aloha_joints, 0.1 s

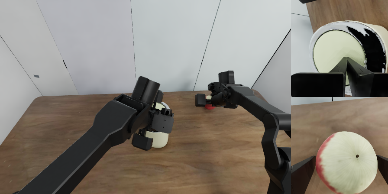R joints -8 121 99 -32 0 0, 542 -325 34, 58 -8 -81, -14 -99 -1, 85. L joints -35 95 90 -44 0 80, 372 -7 161, 54 -37 -75, -70 29 -65, 0. Camera 58 43 574, 72 -5 -69, -7 -100 -1
[-0.607, 1.658, 1.569, -0.760, -0.006, 1.403, 0.00, -0.136, 2.117, 1.726, -0.552, -0.006, 0.006, 0.99]

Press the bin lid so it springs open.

[-0.608, 1.661, 1.616, -0.824, -0.003, 1.405, 0.00, -0.135, 2.122, 1.721, -0.532, -0.006, 0.007, 0.92]
